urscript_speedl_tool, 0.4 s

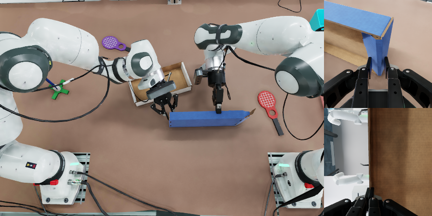R 201 880 287, 0 11 -99, 2 99 11, 4. L -3 951 290, 35 62 -71, -91 4 -41, 26. Camera 1036, -4 94 33, 100 4 0

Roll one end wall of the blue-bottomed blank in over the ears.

speedl(in_tool([0.001, 0.000, 0.000, 0.00, 0.00, 0.00]), a=5) # right
rq_move(255) # right
speedl(in_tool([0.003, -0.007, 0.005, -0.35, 0.01, 0.25]), a=5) # left
rq_move(181) # left
